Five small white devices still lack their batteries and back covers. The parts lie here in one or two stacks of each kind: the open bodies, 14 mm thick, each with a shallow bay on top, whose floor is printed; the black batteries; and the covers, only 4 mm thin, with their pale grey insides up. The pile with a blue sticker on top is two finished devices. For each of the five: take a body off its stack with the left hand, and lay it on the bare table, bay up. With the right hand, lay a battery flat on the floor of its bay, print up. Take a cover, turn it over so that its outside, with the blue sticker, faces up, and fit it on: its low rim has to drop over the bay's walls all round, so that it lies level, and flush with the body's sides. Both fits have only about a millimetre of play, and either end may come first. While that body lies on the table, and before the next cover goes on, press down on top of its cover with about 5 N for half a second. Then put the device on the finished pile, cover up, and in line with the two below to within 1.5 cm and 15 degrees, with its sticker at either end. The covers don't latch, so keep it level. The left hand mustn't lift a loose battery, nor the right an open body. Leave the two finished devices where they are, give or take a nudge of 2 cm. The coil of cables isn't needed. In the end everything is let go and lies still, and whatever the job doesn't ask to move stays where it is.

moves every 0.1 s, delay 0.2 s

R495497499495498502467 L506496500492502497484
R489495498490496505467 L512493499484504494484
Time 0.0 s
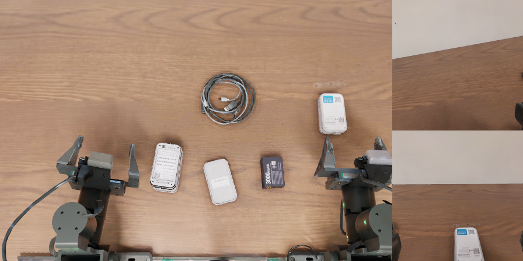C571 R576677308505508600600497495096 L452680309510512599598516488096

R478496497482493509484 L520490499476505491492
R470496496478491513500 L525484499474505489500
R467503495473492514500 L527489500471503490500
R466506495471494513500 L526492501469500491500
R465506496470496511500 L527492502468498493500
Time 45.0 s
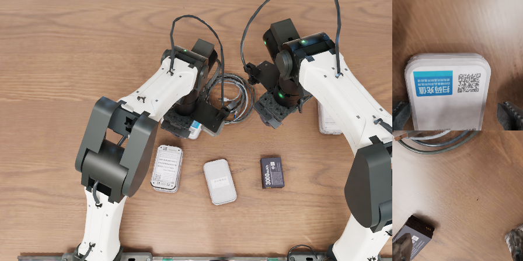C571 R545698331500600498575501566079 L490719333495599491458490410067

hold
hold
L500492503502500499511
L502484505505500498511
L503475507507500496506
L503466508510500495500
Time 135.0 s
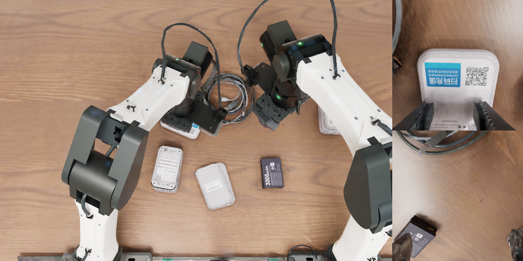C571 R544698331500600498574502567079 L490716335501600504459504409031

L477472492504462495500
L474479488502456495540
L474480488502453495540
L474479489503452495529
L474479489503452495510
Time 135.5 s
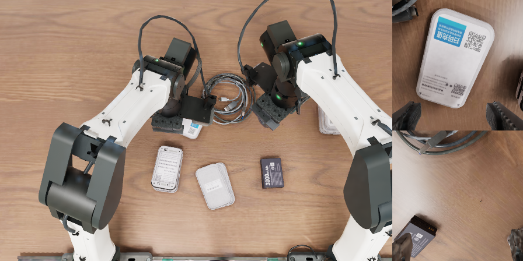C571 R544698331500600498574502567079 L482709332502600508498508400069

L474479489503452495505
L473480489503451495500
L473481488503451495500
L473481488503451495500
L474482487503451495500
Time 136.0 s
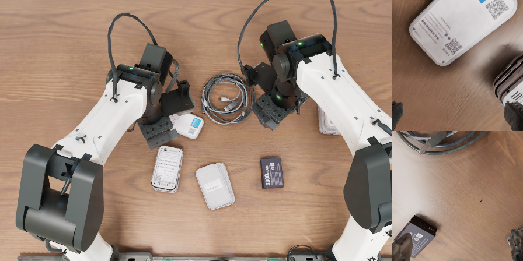C571 R544698331500600498574502567079 L471705327501600508553506415079

L474482488503452495500
R483501502501497501500 L474483487503452495500
R466501504503493502500 L474483487503452496500
R444502506505489503500 L474483487503452496500
R430501509507487505500 L474483487504451496500
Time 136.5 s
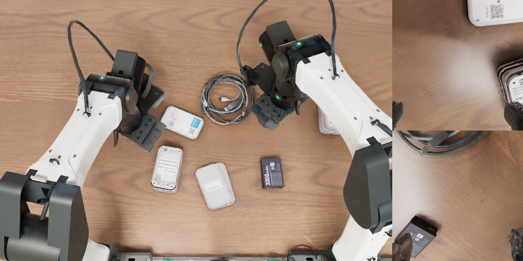C571 R541699330501600497572501569079 L461702321500600508591503458079

R425500512507486506500 L474484487504452496500
R424500511507487507500 L474485487504453496500
R424501511506487508500 L477486489504459496500
R423501510506487508500 L480487489504463497500
R426503509505487509500 L488489493503475498500
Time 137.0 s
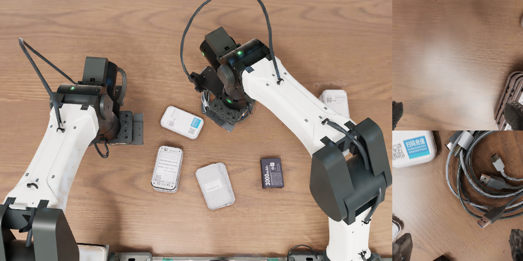C571 R512701334496600505556498583079 L451698316500600509599499513079

R430505507504487508500 L494491496503484499500
R451515505502491507500 L497493498503491499500
R470524502501494505500 L497493498503494500500
R486526499499496502500 L497493498503496500500
R496526496496497499500 L497493498503496500500
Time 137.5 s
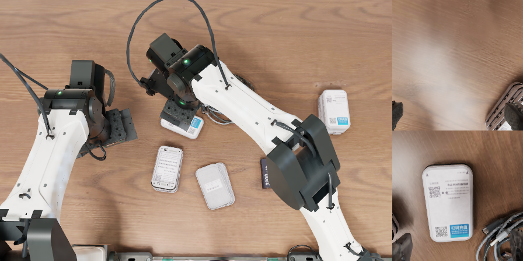C571 R488705337487598511544496590079 L449698315500600509595498531079

R499523495495498498500 L497494499503497500500
R498518495496498499500 L498497499
R498511496498498500500
R497506496
R497505496
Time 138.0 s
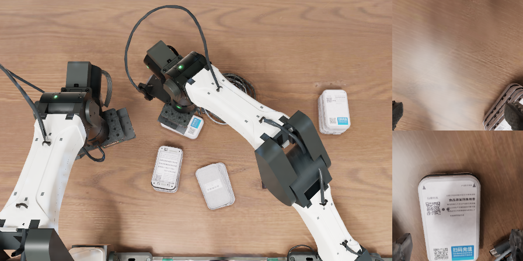C571 R488712337489599508544497590079 L448696314500599512594496534079

R497504497
R497504497
R497504497
R497504497
R497503497
R498502497
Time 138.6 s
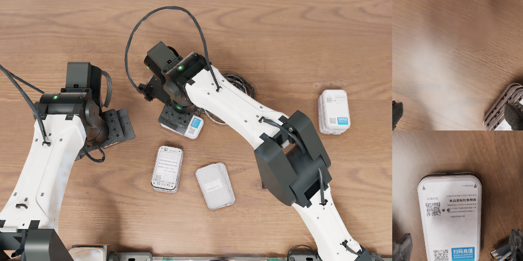C571 R488712337489599508543498590079 L448696314500599512594496534079

R499502498
R499502499
hold
hold
hold
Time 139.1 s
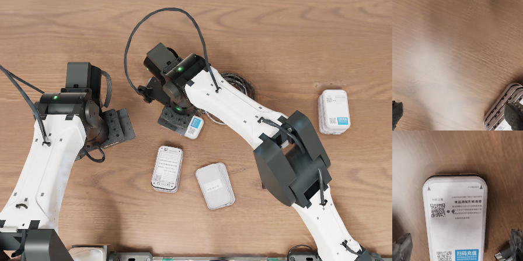C571 R488713336488599507542499591079 L448696314500599512594496534079

hold
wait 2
R500508499499500499500
R500517497497499498500
R501522495496499497500
R502521495496499497500
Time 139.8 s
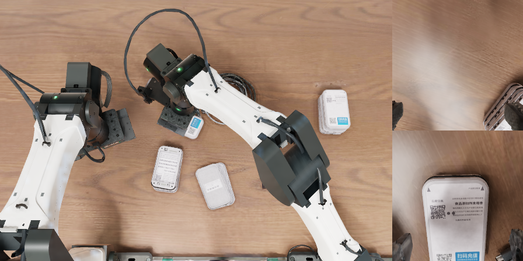C571 R487715336489599506542499591079 L448696314500599512594496534079

R502512497498500498500
R501506499
R501503499
R502503499
R502503498
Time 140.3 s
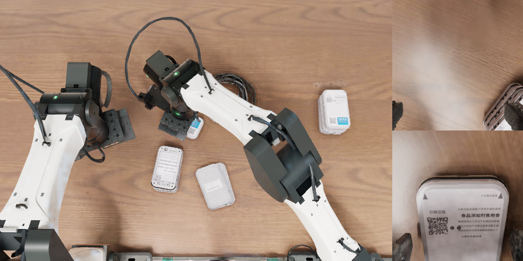C571 R487720335491600503541501591079 L448696314500599512594496534079

R502502498
R502502498
R503502498
R502502499
hold
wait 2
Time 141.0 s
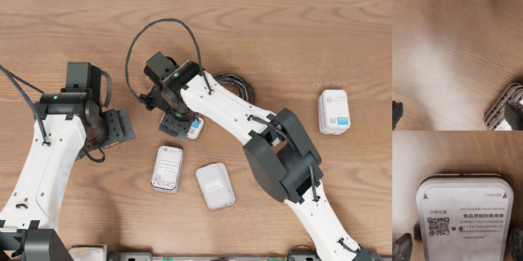C571 R488721334492600503541501591079 L448696314500599512594496534079

R501500500499500500474
R501500500499500500474
R500499500500500500488
R500499501500500500494
R500499501500500500494
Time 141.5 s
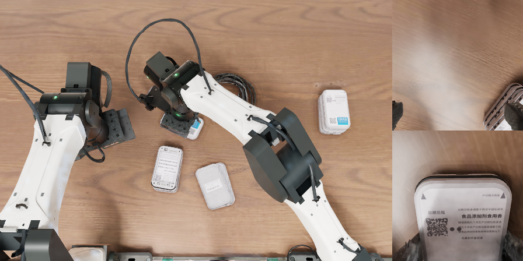C571 R488721334492600503541501591060 L448696314500599512594496534079

R500499501500500500494
R499490502501500501504
R497481504503500503500
R495470506505500505500
R493459508507500507500
R511455509507506506500
R529451509507512506500
R552451508505520505500 L517500496501507500500
R567457513505526504500 L533499492502515500500
R574465513504529503500 L556499487503524500500
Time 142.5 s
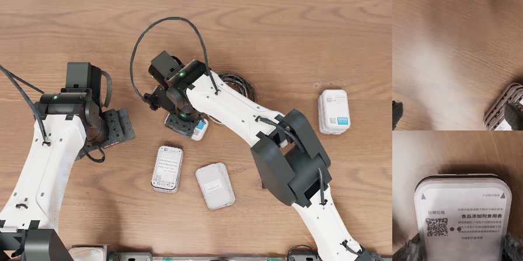C571 R495715333492600503547501588060 L449696313500599512594496534079

R574470510504530502500 L569499485504530499500
R573471509504529502500 L572502485504531499500
R574471509505529501500 L569503486504530498500
R575471510506529501500 L548515491503521498500
R575472509506529500500 L529528495502512499500
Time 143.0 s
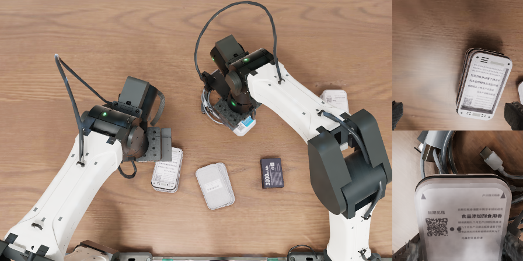C571 R527710335494600503577503564060 L475696307506599515600495493079

R575473508505529500500 L511532494497505502500
R576474506505529499500 L504530493492503505500
R578476504504528499500 L503521496493502504500
R578476502503528498500 L504515498495502503500
R575478502503527498500 L505509499498502501500
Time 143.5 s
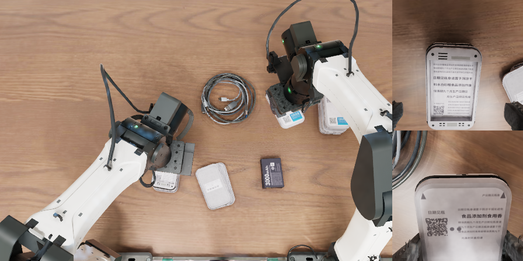C571 R557705338495600505595503530060 L480705305506599512599496485079

R571478503503526497500 L505506500
R550489506505518497500 L505506500
R532502508506511497500 L505506500
R516510505505506497500 L505506500
R507515499502503498500 L505506500
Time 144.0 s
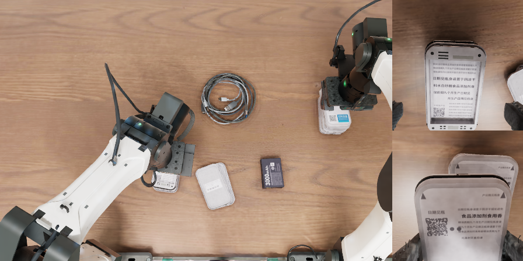C571 R582704339498600506600502500060 L480706305506599511599496485079

R505513497500503498500 L503504499
R505508498 L502503500
R505503498501502498500
R505500499501502498500
R505499499
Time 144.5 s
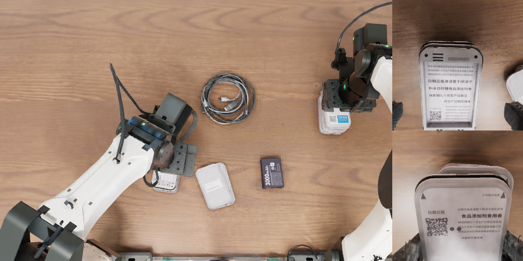C571 R582709339498600506600502500060 L481707305505599510599496483079

R505498500502502498500
R505498500502502498500
R504498499
R504497499
R504497499
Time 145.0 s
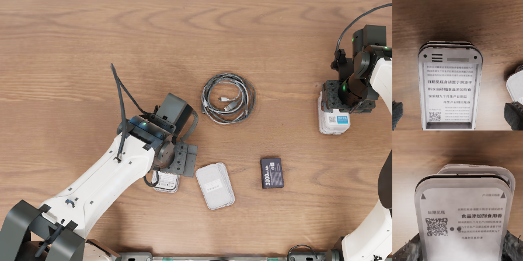C571 R582710339498600507600502499060 L481707305505599510599497483079

R503497499
R503497499
R503497499
R502497500
R501497500
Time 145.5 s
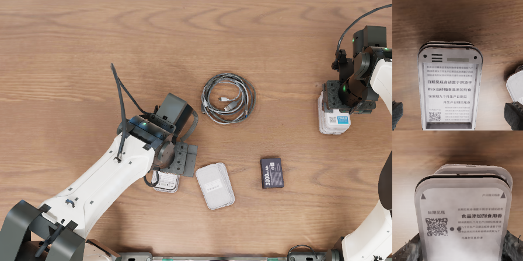C571 R583710338499600507600501498060 L481707305505599510599497483079

R500497501
R499497501
R499497501
R499497501
R499498501
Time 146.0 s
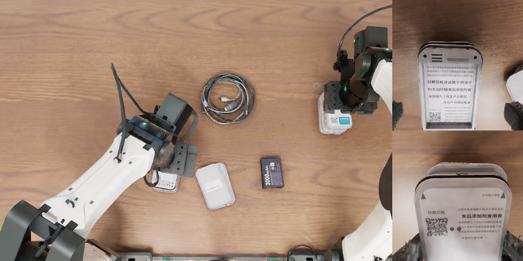C571 R584710338500600507600500498060 L481707305505599510599497483079

R498498501
R499499501
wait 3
R499500501
R499501500499500500500
R499501500
R500501501
R499501501499500500525
R499501501499500500525
R500501502500500500514
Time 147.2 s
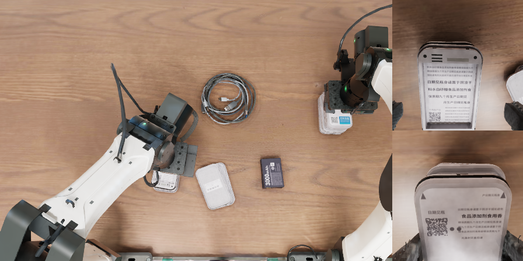C571 R584709338500600507600500498070 L481707305505599510599497483079

R500501502
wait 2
R500493503502500500500
R500486504504500500500
R500478504507500499500
R500470505510500499500
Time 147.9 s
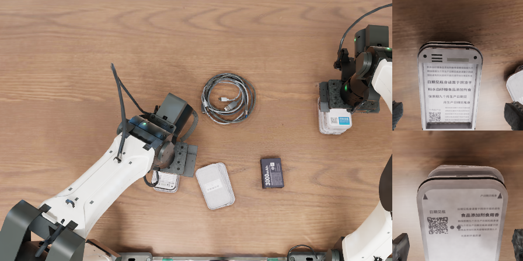C571 R584708339500600508600500498084 L481707305505599510599497483079

R489470493509499500479
R477475481506498501479
R461490462503498503490
R448503451501497504500
R443509446502498505500
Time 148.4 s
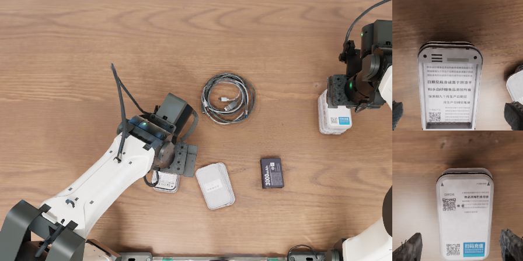C571 R579697336500598519600500499063 L481707305505599510599497483079

R443509448503499506500
R443509447503501506500
R444509447502501506500
R449512450502502505500
R454514453502504504500
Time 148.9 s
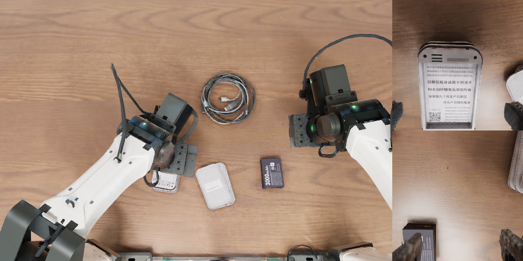C571 R553698314493597523599506509063 L481707305505599510599497483079

R473525468501506502500
R489535481500507501500
R503536488496507497500
R508534487493504494500
R507527490493502493500
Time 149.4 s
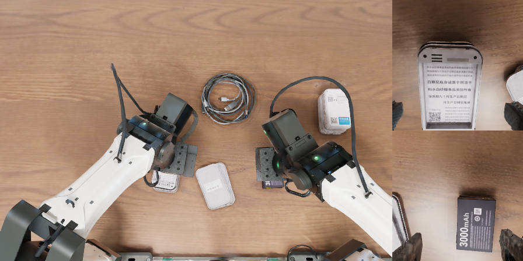C571 R540705303488596526599511508063 L481707305505599510599497483079

R507522491494501494500
R506516493496501496500
R505513494497500497500
R505512494498500497500
R505512494498500497500
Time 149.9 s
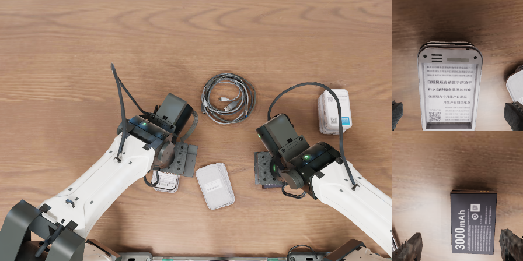C571 R541709301491597522600508505063 L481707305505599510599497483079

R505512494498500497500
R505512494498500497500
R504510495498500497500
R502506497
R501502499
hold
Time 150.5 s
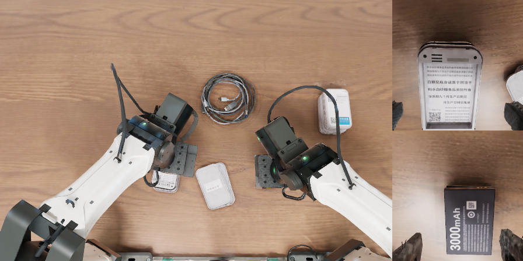C571 R542712300494598520600505505063 L481707305505599510599497483079

hold
hold
R501507497497500498500 L499508499497501502500
R503514494494500496500 L498517498494502504500
R503516494493500496500 L498520497493502504500
R503514494494500497500 L498518497494501504500
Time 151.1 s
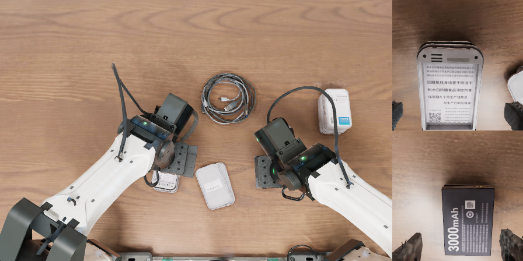C571 R542714299496598517600503505063 L481710304503600507598498483079

R502509496496500498500 L498511498496501502500
R502506497497500498500 L499507498497500502500
R501503499 L499502499
L500501500
hold
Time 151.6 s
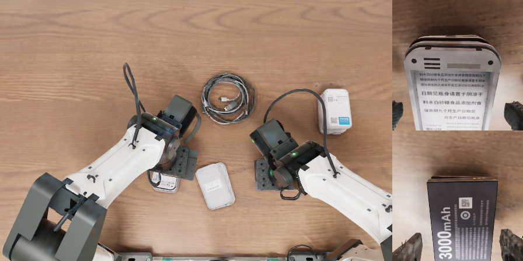C571 R543718297500599511600500505063 L480715303499600500598501482079

hold
hold
R499499500500500500477 L500499501500500500473
R499499500500500500477 L500499501500500500473
R499499501500500501488 L500499501500500500486
R499499501500500501493 L500499501500500500492
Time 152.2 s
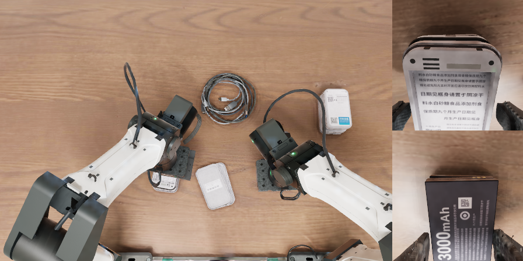C571 R543718297500599511600499505047 L480715303499600500598501482060

R499499501500500501493 L500499501500500500492
R499499501500500501493 L500499500500500500492
R498493503503500502490 L501493502503500498490
R496487506505500504490 L502487504505500497490
R494479508508500506490 L503479506508500495490
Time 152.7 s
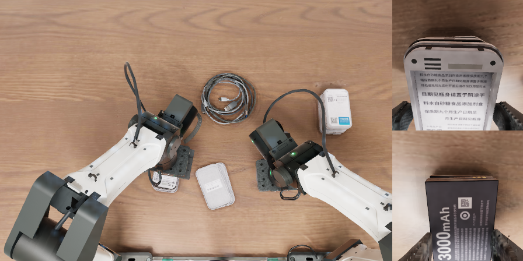C571 R543718297500599511600499505047 L480715303499600500598501482060

R493472510511500508504 L504472508511500493490
R494472508507491504500 L504472511509508496490
R497474505502482499490 L503476513506517499490
R496480504498470495490 L503485519504529502490
R494482507496461495504 L503494521502537504490
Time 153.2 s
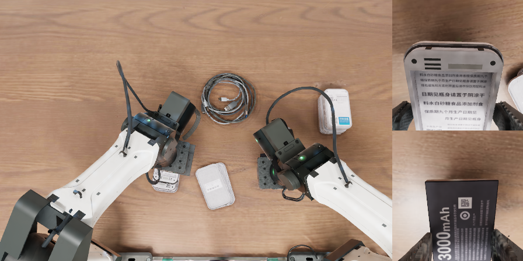C571 R543712298497599516599501510047 L483707307505599509597498476060

R495488506494455494500 L501502522501542505490
R496492504492452494490 L499505522500544506490
R495492504492453496490 L499504523501546506490
R495492504492455498504 L500503524501547506490
R495493504494463501500 L500503523501547506490
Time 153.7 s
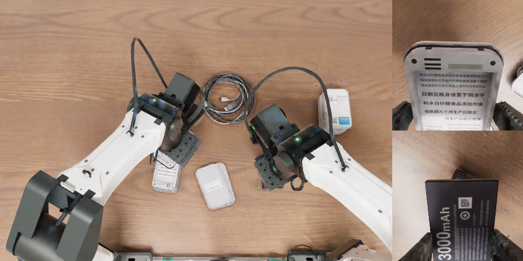C571 R543708299502600505582496557047 L485707316504599509574503433060

R495494504495469502490 L499503523500547505490
R495495503497479503490 L499503523500547505490
R495496503498487503504 L499504523500547505490
R496496502499493503500 L499504523500547505490
R496496502499497503490 L499504523500547504490
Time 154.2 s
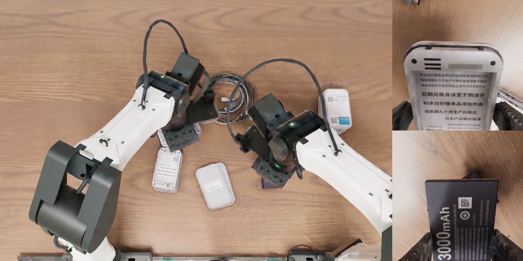C571 R542707300503600499558499582047 L487708326503600508525507403060

R496496502499498503490 L498507523500546504490
R496496502499499503504 L498510521499544504490
R497497502 L497519514499534503490
R498498501500499502490 L495528509499525502490
L493528502497515502490
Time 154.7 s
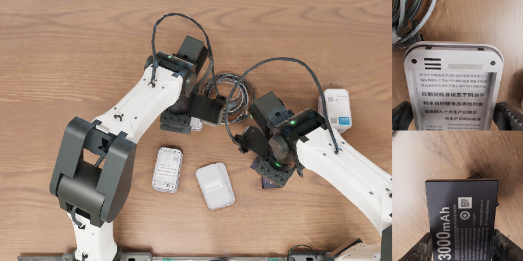C571 R542706300502600498556500583047 L489712335502600506471506404060

R499499500500500500504 L491527496494508503490
L490522492494504503490
R500499500500501500490 L491516493495501502490
L492511495497500501490
L492510495497499501490
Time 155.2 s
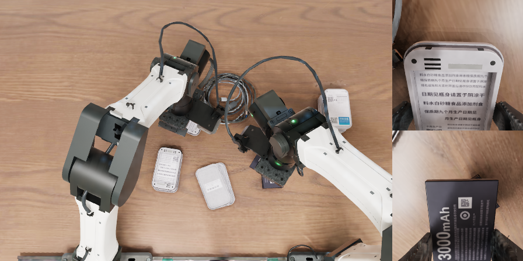C571 R541706301501600498555501584047 L489719336500600502458502409060

R500500500500500500504 L492510495497499501490
L492509495497499501490
R500500500500501500490 L492508495497499501517
L493507496498499501517
R500500500500500500504 L493507496498499501511
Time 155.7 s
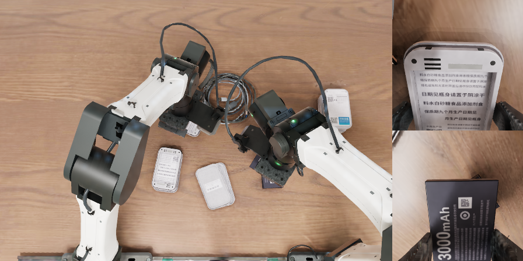C571 R541706300501600498555501584047 L489720336500600502458501409064

L493507495
R500500500500500500490 L495506495
L497504497
R500500500500500500504 L500494501501500499500
L502485505504500498500
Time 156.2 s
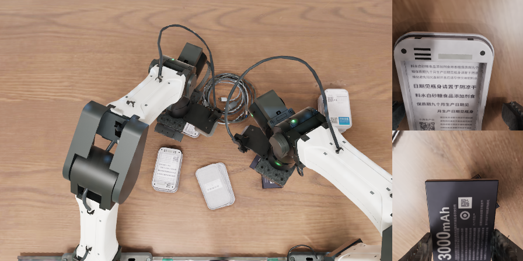C571 R541706300501600498555501583047 L487722335499600500459499409075

R500500500500500500490 L503475507507500497500
L505465509509500496500
R500500500500500500504 L502456508511493490500
L498451506512487485500
R500500500500500500490 L493455502512478477500
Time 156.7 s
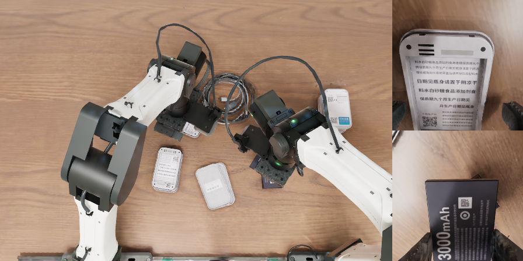C571 R541706300501600498555501583047 L487717336501600504459504409075

L492461498511472471500
R500500500500500500504 L492464493508469467500
L494465491506469464500
R500500500500500500490 L495463491506471461500
L495462490506473459500
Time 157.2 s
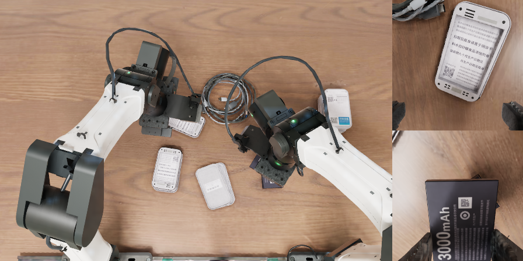C571 R541706300501600498555501583047 L479706337526593526496528404075

R488499511501499500504 L495461489506475457500
R475497522502497499500 L495460488506478455500
R460496536503496499490 L494458487505482454500
R452495542504494498490 L492457485504486452500
R449495546504494497504 L490453484505491451500
